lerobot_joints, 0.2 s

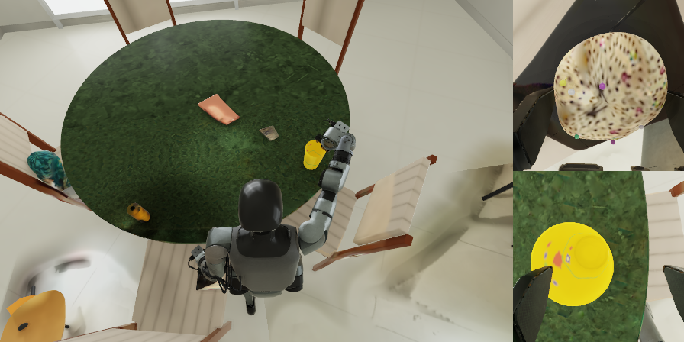R joints -103 -45 -3 76 91 71 -72, 398 -256 178, 37 -14 -92, -64 -76 -14, 81. L joints 6 11 29 38 -26 34 -1, 1 266 -247, 7 7 -100, 71 -70 0, 81. Camera -175 7 1029, 48 3 -88, 1 -100 -2
{"right_j1.pos": -102.6, "right_j2.pos": -45.0, "right_j3.pos": -3.1, "right_j4.pos": 76.3, "right_j5.pos": 91.3, "right_j6.pos": 70.8, "right_j7.pos": -71.5, "right_grip.pos": 99, "left_j1.pos": 6.3, "left_j2.pos": 10.7, "left_j3.pos": 29.3, "left_j4.pos": 37.8, "left_j5.pos": -25.7, "left_j6.pos": 34.0, "left_j7.pos": -1.4, "left_grip.pos": 99}

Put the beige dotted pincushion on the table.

{"right_j1.pos": -102.6, "right_j2.pos": -45.0, "right_j3.pos": -3.1, "right_j4.pos": 76.3, "right_j5.pos": 91.3, "right_j6.pos": 70.8, "right_j7.pos": -71.5, "right_grip.pos": 100, "left_j1.pos": 4.9, "left_j2.pos": 11.4, "left_j3.pos": 29.3, "left_j4.pos": 41.1, "left_j5.pos": -25.2, "left_j6.pos": 32.1, "left_j7.pos": -2.2, "left_grip.pos": 100}
